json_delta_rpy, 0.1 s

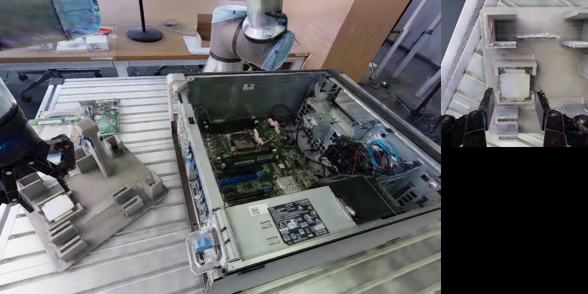R 459 433 69, 0 0 -100, -86 -51 0, 49. Camera 269 689 418, -28 -64 -72, -95 29 12

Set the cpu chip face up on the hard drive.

{"arm": {"rotation": {"roll": -0.1, "pitch": -0.1, "yaw": -0.1}, "grip": 0.57}}
